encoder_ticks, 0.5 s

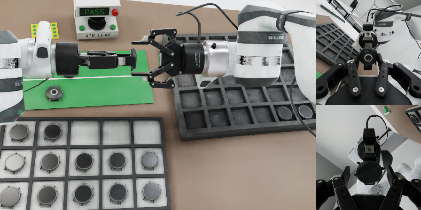R joints 5 11 3 -126 93 95 -2, 500 -59 234, -7 100 0, -71 -5 -70, 70. L joints -17 11 -12 -125 -109 111 94, 497 -49 232, 6 -100 -1, -71 -4 71, 46. Camera 3 -1 858, 51 -15 -85, -4 -99 15
2107,2178,2085,619,3111,3125,2031,70,1859,2176,1908,625,806,3310,3122,46

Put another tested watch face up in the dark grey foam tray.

2099,2174,2090,612,3112,3123,2028,70,1859,2173,1911,623,807,3307,3120,6
